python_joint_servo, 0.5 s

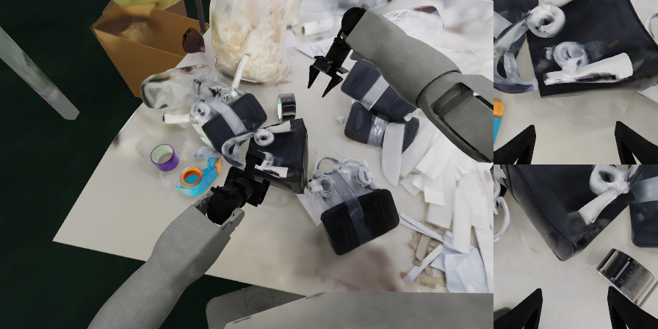R joints -55 -37 50 46 2 32 97, 683 -346 232, -26 42 -87, 85 53 1, 55. L joints 11 30 -51 -115 42 52 -20, 448 -54 190, 51 -47 -72, -68 -73 0, 67. Torso joints -205. Base. Head -15 63. Camera 175 42 840, 44 -12 -89, -27 -96 0
right.servo_j([-0.953, -0.644, 0.881, 0.795, 0.026, 0.551, 1.702])
right.gripper.move(0.055)
left.servo_j([0.187, 0.524, -0.884, -2.003, 0.727, 0.902, -0.356])
left.gripper.move(0.067)
torso.move(-0.205)
base.move(0.000, 0.000, 0.000)
head.move(-0.264, 1.093)

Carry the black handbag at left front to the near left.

right.servo_j([-0.936, -0.554, 1.022, 0.563, 0.053, 0.676, 1.513])
right.gripper.move(0.056)
left.servo_j([0.290, 0.486, -1.048, -1.715, 0.720, 0.742, -0.307])
left.gripper.move(0.068)
